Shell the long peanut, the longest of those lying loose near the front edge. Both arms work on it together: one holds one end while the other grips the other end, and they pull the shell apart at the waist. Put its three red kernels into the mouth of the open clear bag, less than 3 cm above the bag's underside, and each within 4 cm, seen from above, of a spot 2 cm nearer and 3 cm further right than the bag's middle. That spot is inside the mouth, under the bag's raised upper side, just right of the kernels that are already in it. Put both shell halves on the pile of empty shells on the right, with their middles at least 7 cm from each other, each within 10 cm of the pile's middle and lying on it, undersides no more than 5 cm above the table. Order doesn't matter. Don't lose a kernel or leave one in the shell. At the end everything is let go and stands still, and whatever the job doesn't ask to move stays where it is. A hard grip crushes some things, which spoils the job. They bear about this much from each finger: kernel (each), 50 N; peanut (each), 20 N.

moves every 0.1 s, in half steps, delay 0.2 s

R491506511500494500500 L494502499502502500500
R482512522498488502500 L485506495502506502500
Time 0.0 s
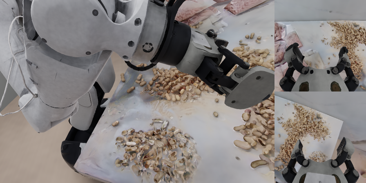C541 R530549303580560502503499400120e420560322 L568541445576557470463501407121e470555498

R467524535496482504490e447496471 L473512493504510504493
R459530546496476504490e430492461 L465516492506514503493e493488545
R460534540494478505493 L469514493506512503495e495482553
R460532542494476505491 L465516494508514503492
R459530548494474505492e441486472 L456518486508518503493
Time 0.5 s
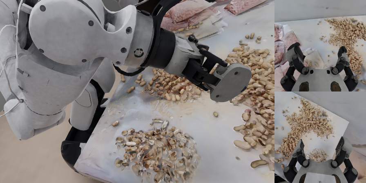C541 R522555313577562515522497403110e410559317 L562543443572560466454504411113e468553505

R458530544494476505495e438476462 L457520488508516503495e488484543
R456536545494476505492 L457520488507516505492e493476553
R455536551494474505492 L455520491509518505493
R457532549496476504495e453476477 L457520490508516503495
R459530546496476504491e453468471 L455520489508516503492e494474541
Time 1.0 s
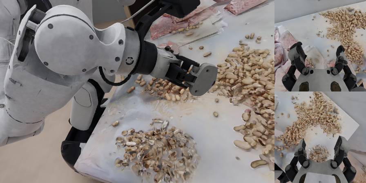C541 R512562325571564530543494410097e398556312 L551548440564565459441508419101e466549515

R453536549495472507492 L452522487509518505492e497466549
R457534551496474504495 L457518492511516505495
R459532548496476504492 L457516488508518503492
R455532551494474505492e473480487 L454518487508520503493e497470532
R457530549496474504495e476478484 L457520488509516505500e500462536
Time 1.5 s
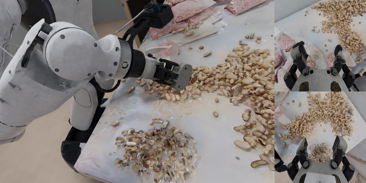C541 R503568336561567541561493421087e391553309 L541551438557569456431511428091e465545522

R455532549496474504491 L459518490508516503492
R455532553496474504492 L454516487508518503493
R457530551496474504495 L455520489509518505495e500472522
R457530549496474504491 L455520489507518505492e503466526
R455532551494474505492e493482487 L457518490508518503493
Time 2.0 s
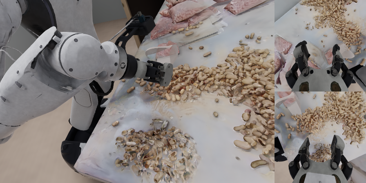C541 R491576350547571552579492439074e386549308 L529557434546575452419512442078e465539527

R459530550496474504495e494480484 L457516488508516503500
R457530549496474504492 L454516487509516505492
R455530551494474505492 L452518487509518505493e509472513
R457528551496474504495 L457516488506518503495e510466517
R459528550496474502491e507486487 L459516492508518503492
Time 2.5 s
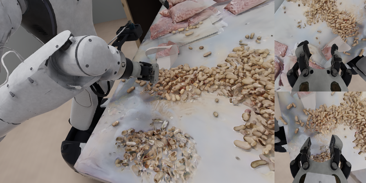C541 R482583361533574558590493457061e385547306 L519561432536579451412512454067e465535530

R459528550496474502492e513484485 L453518489509518505493
R457526547496474504495 L454516487506516503500
R459526548496474504492 L454516485506518503492e512482503
R459528550496472502492 L452518487509518505492e516478502
R461526550496474502495e523498494 L459516490508518503495
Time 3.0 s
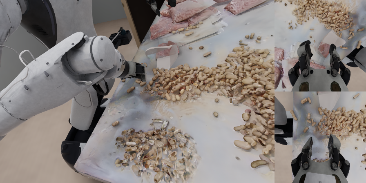C541 R470591374515577561598496481049e388547305 L508566429526584452405512470055e467532531

R461524550496474502491e527494491 L457516488508518503492
R457526549494472503492 L453516489509518505493
R459526548496474502495 L456514486506518503495e518486494
R459526550498476502492 L456516486506518503492e520482496
R459528550498476502493e534506503 L455518491509518505493
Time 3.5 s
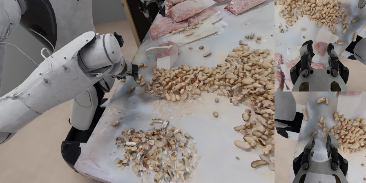C541 R459598386499580560600498504037e394549306 L497570426516588455402510485044e470531529

R461526548498476504495e538500498 L455516491509518505500
R466528538496484502500 L463512490504514504494
R473526533498492500500 L471508491504510502494e518484494
R473522529500494502500e510500501 L477508494504508502500e520476496
R476518525e515492492 L483506496504508502500
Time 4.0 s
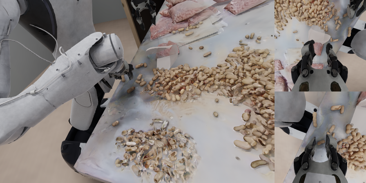C541 R452604396490581558598499517032e398552308 L488573424508591458400508497034e473529527

R485516514498496500500 L486504497502506502500
R489512509 L488504497
R491510509 L490504497502504502500e512478501
R491510509e519484486 L490504497e516474498
R489510511e522480484 L496502500502504500500
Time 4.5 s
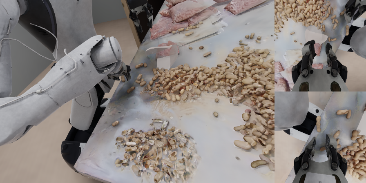C541 R447608401488581558598500520032e400551308 L485574423505591460400506502033e476526526

R492510503 L494502501
R493510507 L494502499
R495506507 L494502499e510482499
R494502505e513490493 L496502498e510482499
Re513488491
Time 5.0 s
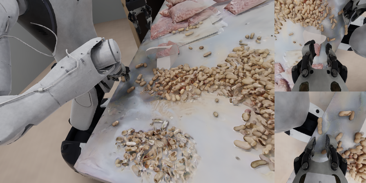C541 R446610402488581558598500520032e402550306 L484575423504592460400506503033e478524526

R502502496
hold
hold
hold
hold
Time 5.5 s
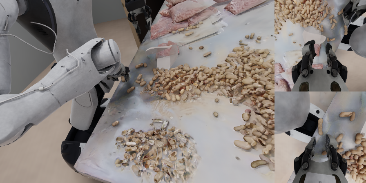C541 R446610402488581558598500520032e403549306 L484575423504592460400506503033e479522526

R499508506
R499514512
R496518519
R494520519e519502504
R494518517e522496500 Le508480501
R499514510 Le510478501
R501510508 L502498502
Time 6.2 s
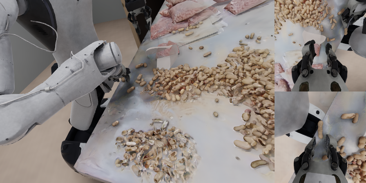C541 R445615406488581558598500520032e405551307 L484575423504592460400506503033e479521526

R499508508 L500500500
R498504504500500500494
R498502504500500500494e512494497
R498500502500500500489e512494495
R500500498500500500489
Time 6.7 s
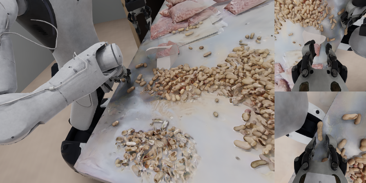C541 R445616407488581558598500520027e407551308 L484575423504592460400506504033e479520526

R502500500500500500489
R500498500500500500490
R500498500500500500491
R500500500500500500492
R502500500500500500495
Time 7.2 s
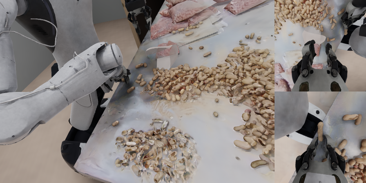C541 R445616407488581558598500520015e408550307 L484575423504592460400506504033e480519526

R500500500500500500504
R502492500
R502486500
R510480497500508500500 Le506486499
R516478494500516500500 Le508484499
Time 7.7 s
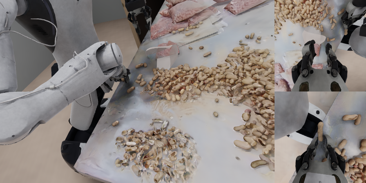C541 R445615407488581558598500520015e407549307 L484575423504592460400506504033e480519526

R519486492500526498500e488484485
R519494492500534500500e478486486
R515500490500536500500
R513500493500536500500
R510502495500530502500
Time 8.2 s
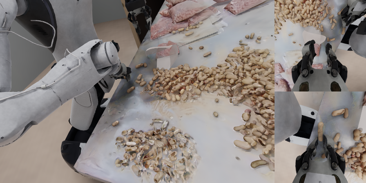C541 R451612405504581558600499494015e405547304 L484575423504592461400506503033e480517526

R510504495502526502500
R506512495500516500500 Le506484499
R498520498 Le506484499
R496518502
R496516502
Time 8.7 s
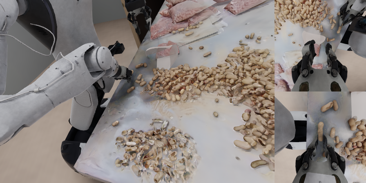C541 R453614403515581557597499476015e400547304 L484575423504592460400506504033e481516526

R498508502502502502514
R498504502502502502513
R498500502500500500509
hold
hold
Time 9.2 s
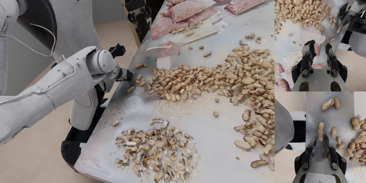C541 R453616404515581557597500475027e400547304 L484575423504592460400506504033e481515526

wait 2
R497492494
R497484488
R493470475502500498500
R492458463503498494500
R493458454506496483500 L483514496502506500500
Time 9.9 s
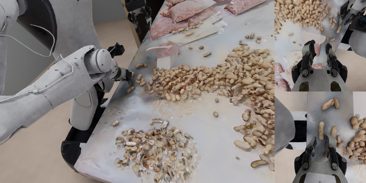C541 R452612402515580558597500475027e398543302 L484575423504592460400506504033e481516526

R495464452510496475500 L469530489504508502500e514508480
R489476453510496475500 L454544485506510503500e519518470
R490482459508496479500 L452548483506512501500
R490484463508496481500 L450552483504512504500
R490484465508496479500 L446554483504512504500
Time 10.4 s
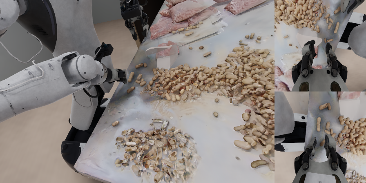C541 R451603391529569566596480478027e388525294 L475583420500593464401505511033e484520520

R488486465508496479500 L448554481506512503500
R488486463508496481500 L446552481507514505500
R491496475503498490500 L467532489504508502500
R493496475503498490500 L469536493502506502500
R495484470510496481500 L463550490502508502500
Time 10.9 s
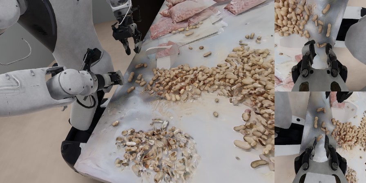C541 R450599384537560571592467479027e384513292 L465594416495594467402502520033e487527513

R492488461508496479500 L453558491504510504500e504528463
R489486455510494477500 L461554496504506502500e501524472
R489478451513494473500 L472554501
R491482447511494471500 L482534502
R489484453510494475500 L490514501
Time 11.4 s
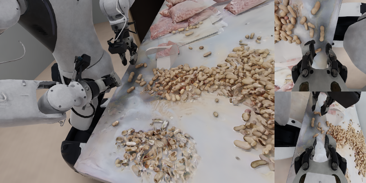C541 R449591375546539580582447479027e382506292 L456607415493595470403500525033e487532507

R492490465506498481500 L500504498
R493494471505498485500
R492492477505496487500
R496494478505498489500
R496494482505498489500
